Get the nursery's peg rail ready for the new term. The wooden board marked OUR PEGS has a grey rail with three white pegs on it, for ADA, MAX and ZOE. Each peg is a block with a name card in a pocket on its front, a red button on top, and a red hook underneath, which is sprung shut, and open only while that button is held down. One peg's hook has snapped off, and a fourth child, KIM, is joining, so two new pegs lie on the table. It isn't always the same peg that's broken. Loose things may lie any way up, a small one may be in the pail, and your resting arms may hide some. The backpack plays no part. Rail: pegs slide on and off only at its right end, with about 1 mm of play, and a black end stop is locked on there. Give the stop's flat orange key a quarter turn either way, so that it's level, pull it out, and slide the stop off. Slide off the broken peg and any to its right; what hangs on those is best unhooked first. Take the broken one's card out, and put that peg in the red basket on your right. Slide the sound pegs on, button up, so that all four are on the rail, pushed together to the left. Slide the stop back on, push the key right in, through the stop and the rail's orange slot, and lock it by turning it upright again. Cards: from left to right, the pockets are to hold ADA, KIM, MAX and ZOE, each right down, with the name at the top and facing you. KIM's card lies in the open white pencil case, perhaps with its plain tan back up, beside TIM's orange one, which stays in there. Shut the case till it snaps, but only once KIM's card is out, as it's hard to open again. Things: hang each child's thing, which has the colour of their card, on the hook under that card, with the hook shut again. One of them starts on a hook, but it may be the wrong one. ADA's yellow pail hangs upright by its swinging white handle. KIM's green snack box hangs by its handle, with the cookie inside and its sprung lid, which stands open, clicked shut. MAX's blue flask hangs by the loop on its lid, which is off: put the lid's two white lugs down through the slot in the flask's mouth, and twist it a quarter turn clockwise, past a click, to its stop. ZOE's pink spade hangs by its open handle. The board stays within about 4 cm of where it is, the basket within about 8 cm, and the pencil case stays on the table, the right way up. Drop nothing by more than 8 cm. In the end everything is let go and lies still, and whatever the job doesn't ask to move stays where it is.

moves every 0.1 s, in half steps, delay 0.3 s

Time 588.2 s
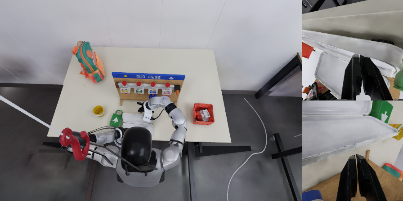C563 R479743355444583504417444503000e535700323 L466763332555568548418537543000e409700296

hold
R496494483 L500502500
R494490466500500502500 L500504500
R492488450 L500504500
R487486445 L498504500
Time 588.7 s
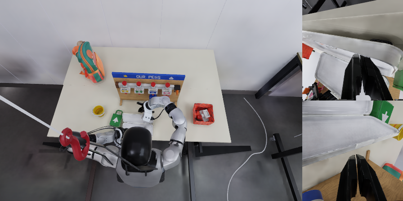C563 R479743355444583505417444503000e536700323 L466763332556568548418537543000e409700296

R488488443 L498504500
R488490441 L498504500
R491498444 L498504500
R491500444 L498504500
